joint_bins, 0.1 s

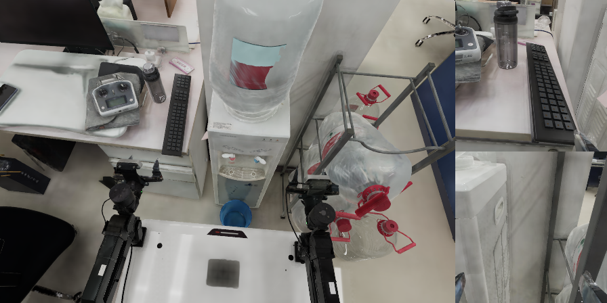R joints 5 1 1 0 4 -1, 244 -291 162, 100 1 -6, 1 -100 3, 88. L joints -3 2 0 -2 -2 -1, 244 293 144, 99 -1 -15, -1 -100 1, 87. Camera -124 -29 965, 46 3 -89, 9 -100 1

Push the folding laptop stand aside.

128 128 128 128 128 128 255 138 142 128 142 136 122 254
